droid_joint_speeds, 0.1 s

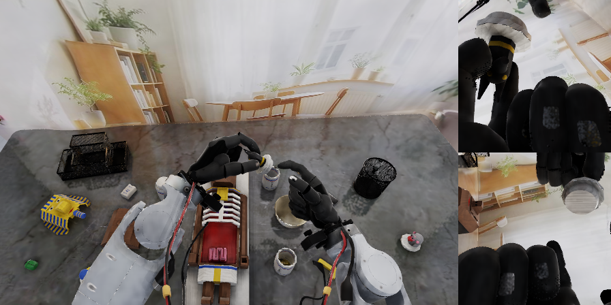R joints -104 -87 96 -98 13 -6 27, 441 -134 232, 30 72 62, -87 -7 49, 58, tips -34 -112 221, -17 -182 209, -6 -114 116, 1 -118 100, 4 -112 83. L joints 83 -81 -64 -93 17 -11 -4, 459 -74 285, -16 -96 22, 98 -18 -6, 18, tips -10 155 192, -2 169 184, -14 134 98, -5 130 90, 3 129 80. Camera 98 -12 714, 66 -1 -75, -1 -100 0

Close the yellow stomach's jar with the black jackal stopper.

[0.01, 0.33, 0.21, -0.06, -0.18, -0.06, 0.00, 0.36, 0.000, 0.000, 0.000, 0.000, 0.000, 0.000, 0.000, 0.000, 0.000, 0.000, 0.000, 0.000, 0.000, 0.000, 0.000, 0.00, 0.17, 0.21, -0.05, 0.44, -0.09, -0.01, 1.00, 0.000, 0.000, 0.000, 0.000, 0.000, 0.000, 0.000, 0.000, 0.000, 0.000, 0.000, 0.000, 0.000, 0.000, 0.000]
